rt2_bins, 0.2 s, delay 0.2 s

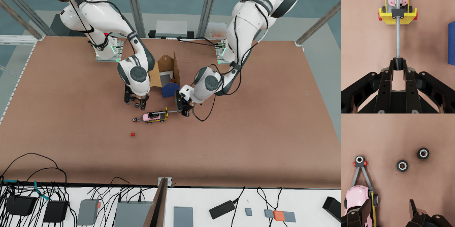R 494 -153 113, -4 -14 -99, -100 -5 4, 67. L 538 94 99, 3 -32 -95, -99 -13 1, 20. Camera 839 28 932, -32 0 -95, -2 100 1

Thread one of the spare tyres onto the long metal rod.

0 124 120 123 112 127 127 85 128 128 128 128 128 128 255
